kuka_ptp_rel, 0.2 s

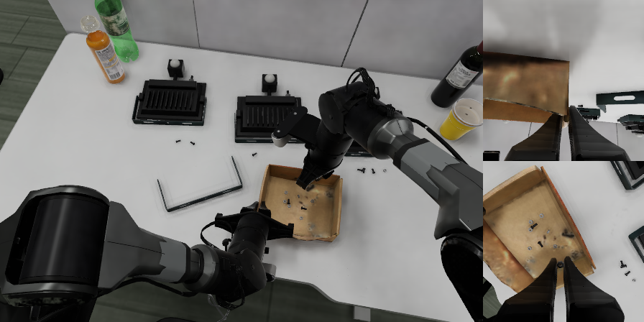R joints 33 110 -78 -2 64 -29, 316 -118 109, 0 1 -100, 87 -50 0, 6. L joints -76 118 -57 78 48 38, 240 -20 50, 73 -4 -68, -2 100 -8, 6. Camera 13 -28 705, 45 9 -89, 19 -98 0

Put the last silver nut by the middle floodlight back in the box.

R: PTP_REL {A1 0.18, A2 -0.72, A3 10.53, A4 -0.47, A5 -9.21, A6 -7.89}
R: GRIP(1.2)
L: GRIP(3.3)
